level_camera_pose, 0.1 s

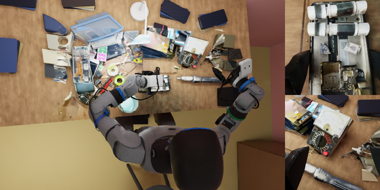R 472 677 151, -34 60 72, 92 5 39, 82. L 220 846 86, 69 72 3, 4 0 -100, 77. Camera 858, 19 98 4, 98 -19 0
R618669288466560572592505539082 L555712272569572503504500400077

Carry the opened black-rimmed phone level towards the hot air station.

L555712272568573503506499400060
